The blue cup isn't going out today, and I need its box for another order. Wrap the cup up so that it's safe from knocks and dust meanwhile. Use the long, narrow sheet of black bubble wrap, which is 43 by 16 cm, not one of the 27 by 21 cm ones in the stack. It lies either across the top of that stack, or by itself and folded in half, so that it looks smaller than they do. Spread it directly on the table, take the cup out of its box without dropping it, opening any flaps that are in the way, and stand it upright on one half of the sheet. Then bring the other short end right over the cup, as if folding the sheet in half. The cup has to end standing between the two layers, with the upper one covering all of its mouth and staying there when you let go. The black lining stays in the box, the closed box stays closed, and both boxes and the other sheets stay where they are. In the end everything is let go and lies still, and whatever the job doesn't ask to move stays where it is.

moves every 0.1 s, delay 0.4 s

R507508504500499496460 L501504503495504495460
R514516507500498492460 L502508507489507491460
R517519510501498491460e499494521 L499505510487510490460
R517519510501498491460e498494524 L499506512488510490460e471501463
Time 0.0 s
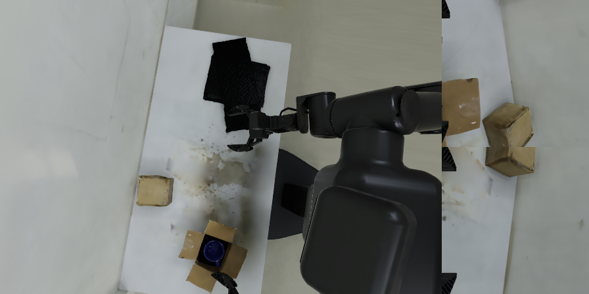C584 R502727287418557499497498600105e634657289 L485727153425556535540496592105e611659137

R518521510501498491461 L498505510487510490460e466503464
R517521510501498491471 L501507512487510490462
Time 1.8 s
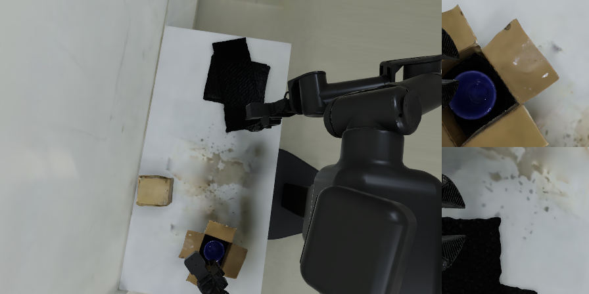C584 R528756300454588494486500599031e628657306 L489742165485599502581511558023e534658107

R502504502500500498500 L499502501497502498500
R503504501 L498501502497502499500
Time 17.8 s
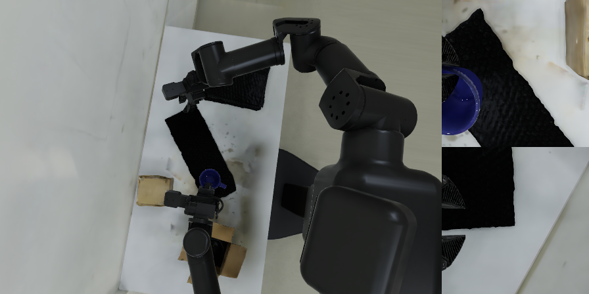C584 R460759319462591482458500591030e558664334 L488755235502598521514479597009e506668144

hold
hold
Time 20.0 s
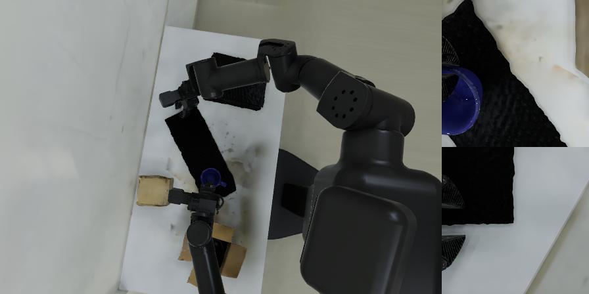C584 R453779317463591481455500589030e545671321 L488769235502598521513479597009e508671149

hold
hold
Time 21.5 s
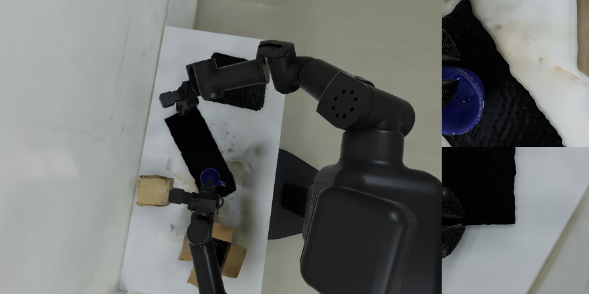C584 R453780317463591481455500589009e545671321 L488771235503598521514479597022e508671149

R503488496 L502473491
R502487497 L500474491
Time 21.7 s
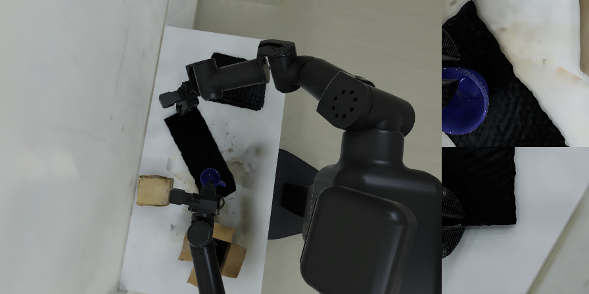C584 R453777316463591482455500589009e546670322 L489766233504598520514480597022e507670147

R502492499 L499485496
R504481495 L502479491e505498486
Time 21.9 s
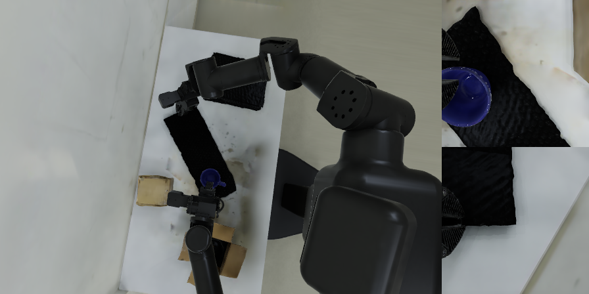C584 R454775316463591482455500589009e547670323 L489762233503598521514479597022e507669144

R506468491 L506469484e508495477
R502475493 L504477489
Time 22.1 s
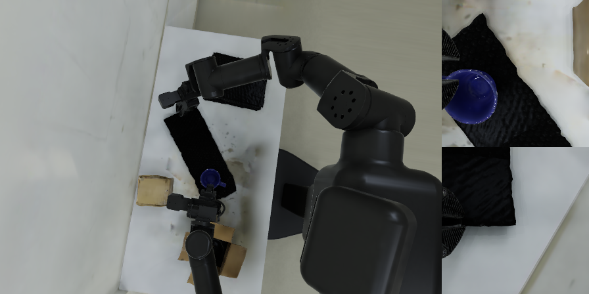C584 R454773315463591481455500589009e548670324 L490757231503598520514479597022e507668141

R500491499 L501491498
R502501502
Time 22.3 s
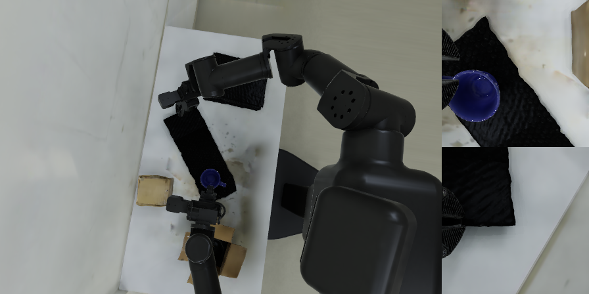C584 R455770314463591482455500589009e550668326 L490753229503598520514480597022e508666137

R501500502
R501500502
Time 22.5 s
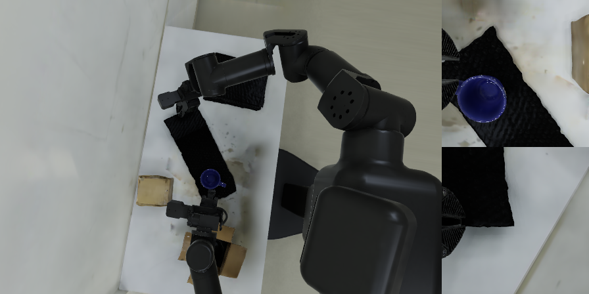C584 R455765312463591481455500589009e552668328 L491748226503598521514479597022e509666134

R501500502
hold
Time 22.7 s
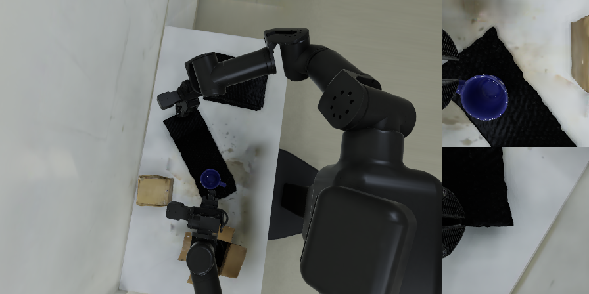C584 R455764311463591481455500589009e552667328 L492747226503598521514479597022e510665133

hold
hold
hold
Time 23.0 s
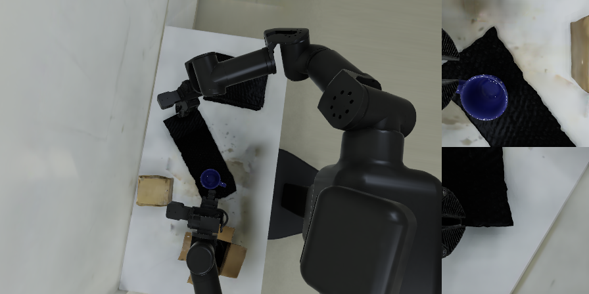C584 R456764312463591481455500589009e552667329 L491747226503598521514479597022e510665133

R506492489 L498495487498500502500
R511484478 L496489474497499504500
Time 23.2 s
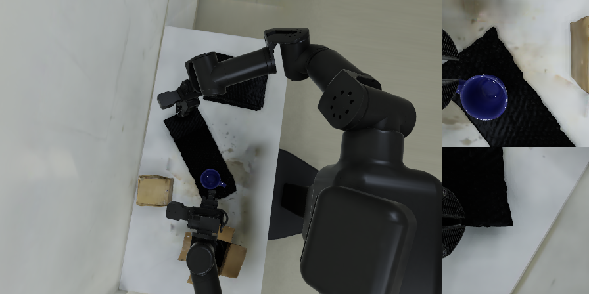C584 R456764312463591481455500589009e552667329 L491747226503598521514479597022e510665133

R513479470 L495486468497499505500
R513479470 L496486469497500506500
R513479471 L495486469497500506500
